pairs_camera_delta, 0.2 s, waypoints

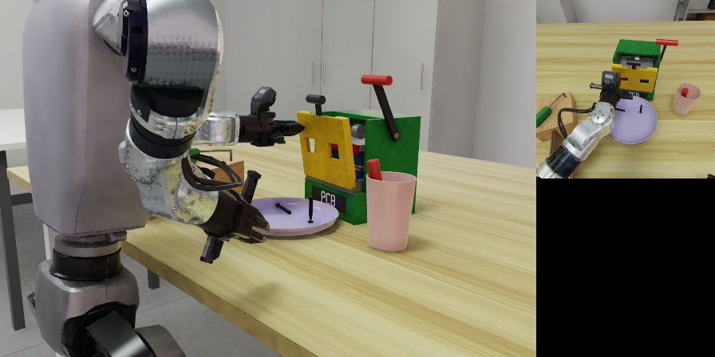R -8 68 668, 51 33 79, -29 94 -21, 8. L 57 -95 994, 88 -6 48, -48 -19 86, 0. Camera 291, 0 -97 -22

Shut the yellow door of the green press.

R: position x=+0 y=+0 z=+0 | L: position x=+8 y=-12 z=+7 rotation rx=+1.1 ry=-0.3 rz=-1.5
